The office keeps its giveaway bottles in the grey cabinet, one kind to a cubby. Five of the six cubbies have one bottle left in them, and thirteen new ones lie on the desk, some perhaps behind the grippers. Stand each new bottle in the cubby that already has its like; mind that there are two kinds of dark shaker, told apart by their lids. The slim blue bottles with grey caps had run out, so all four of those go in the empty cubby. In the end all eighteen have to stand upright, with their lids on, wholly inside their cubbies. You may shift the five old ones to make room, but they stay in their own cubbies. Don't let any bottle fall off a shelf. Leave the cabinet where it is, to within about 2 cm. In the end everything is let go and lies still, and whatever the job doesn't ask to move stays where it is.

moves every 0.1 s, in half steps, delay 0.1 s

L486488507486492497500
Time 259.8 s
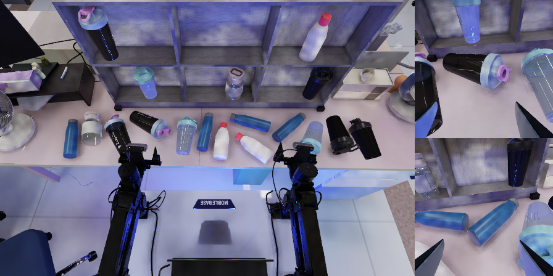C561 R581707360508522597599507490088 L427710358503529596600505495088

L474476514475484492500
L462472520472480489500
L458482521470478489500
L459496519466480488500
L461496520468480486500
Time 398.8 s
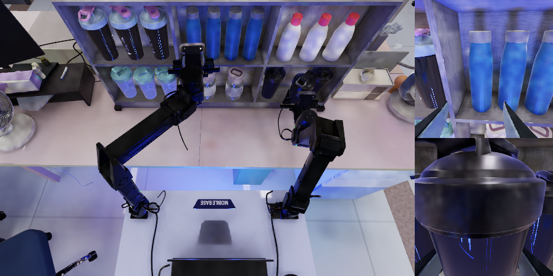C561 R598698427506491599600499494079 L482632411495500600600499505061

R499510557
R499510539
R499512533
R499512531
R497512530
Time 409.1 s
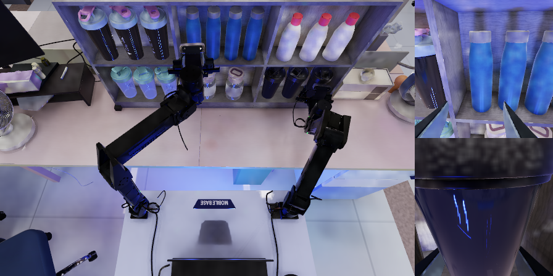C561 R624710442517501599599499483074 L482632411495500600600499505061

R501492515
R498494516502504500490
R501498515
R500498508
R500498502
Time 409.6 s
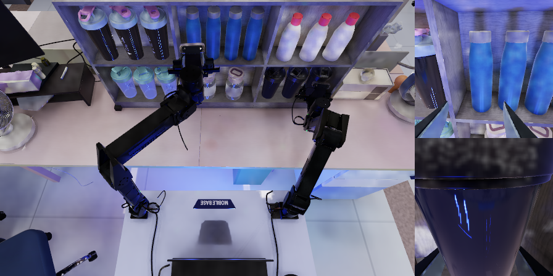C561 R624710444519502598598499481074 L482632411495500600600499505061

hold
hold
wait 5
R500498502502500500514
R500498502502500500511
R500496500502500500509
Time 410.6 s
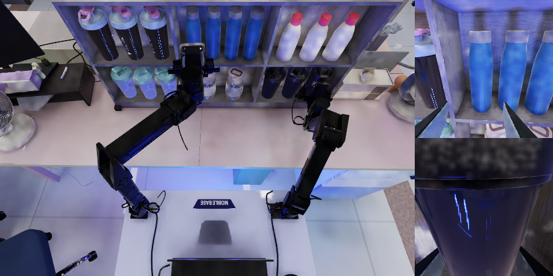C561 R624710445519501598598499481079 L482632411495500600600499505061

hold
hold
hold
R497502479
R493502459
R489496448
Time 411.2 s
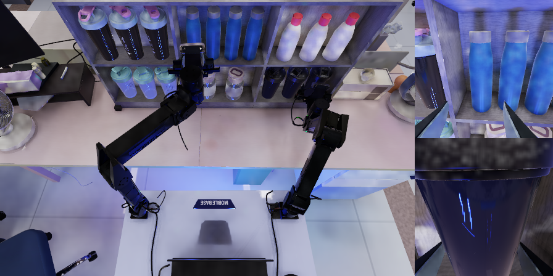C561 R624711442519502598598499481084 L482632411495500600600499505061

R489486448
R489486442
R486490437
R487484440
R488482448
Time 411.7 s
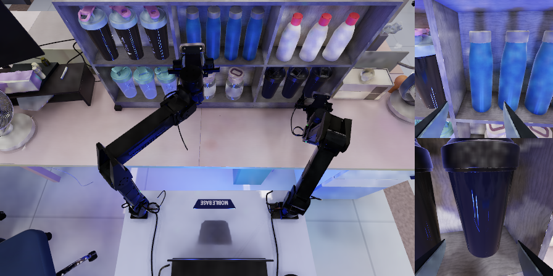C561 R621711429520502598598499480084 L482632411495500600600499505061

R490482456
R492488473
R494488480
R494488480
R494488480
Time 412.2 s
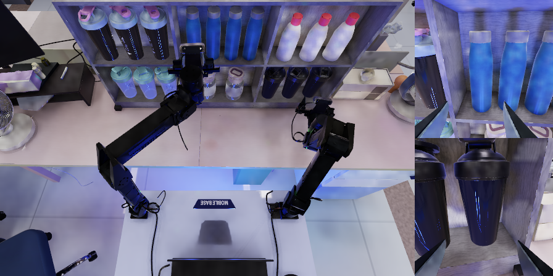C561 R620708421519501598598499481084 L482632411495500600600499505061

R494490482
R493492484
R495492485
R495492485
R495492486
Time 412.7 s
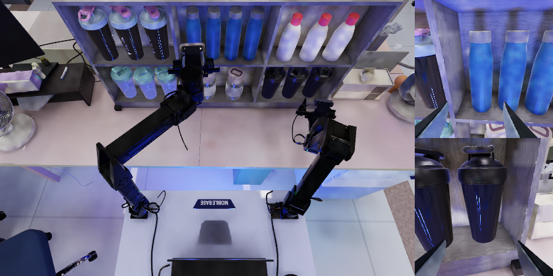C561 R619706417519501598598499481084 L482632411495500600600499505061

R496494493
R499496498
hold
hold
hold
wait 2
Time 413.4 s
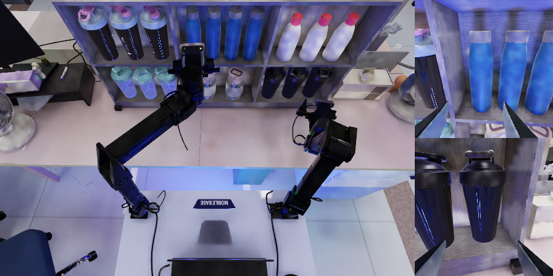C561 R619705416519500598598499481084 L482632411495500600600499505061

hold
hold
hold
hold
hold
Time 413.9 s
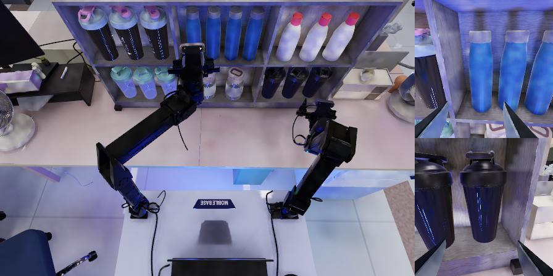C561 R619705416519500598598499481084 L482632411495500600600499505061

hold
hold
hold
hold
hold
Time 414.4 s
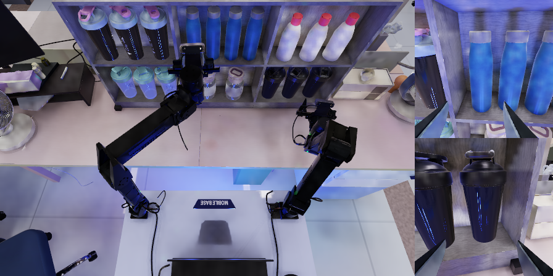C561 R619705416519500598598499481084 L482632411495500600600499505061

hold
hold
hold
hold
hold
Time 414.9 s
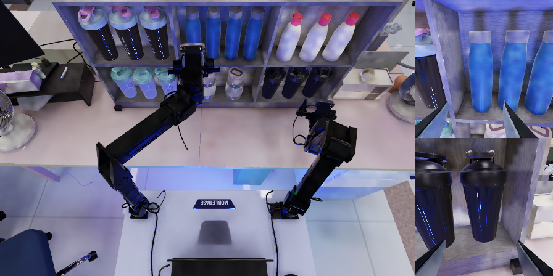C561 R619705416519500598598499481084 L482632411495500600600499505061

done
